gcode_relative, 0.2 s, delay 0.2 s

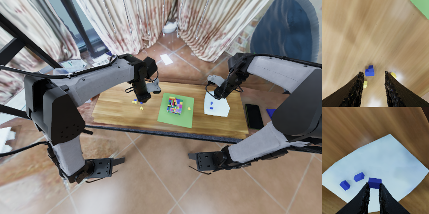R 333 -373 49, 0 1 -100, 64 -77 -1, 15. L 334 51 48, 0 0 -100, -93 -37 0, 31. Camera 60 -23 555, 40 -4 -92, -5 -100 2

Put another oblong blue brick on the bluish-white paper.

T1 G91 G1 X-1.9 Y0.5 Z-12.3 A0.0 B0.1 C0.0 S12.7
T2 G91 G1 X-1.3 Y12.0 Z10.9 A-0.2 B-0.2 C0.7 S31.6
